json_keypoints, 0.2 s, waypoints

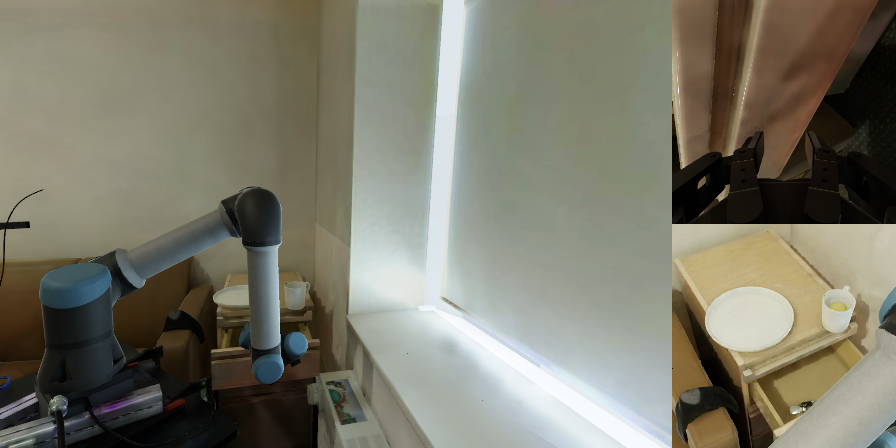R 505 35 -134, 11 76 -64, -10 -63 -77, 38. Camera -208 -836 540, 79 60 -13, 60 -80 2
{"arm": {"points": [491.3, -56.6, -56.8, 507.4, 53.1, -111.2, 501.7, 16.2, -156.0]}}

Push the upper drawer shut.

{"arm": {"points": [501.3, -42.9, -56.4, 517.2, 66.3, -111.8, 511.4, 29.1, -156.2]}}
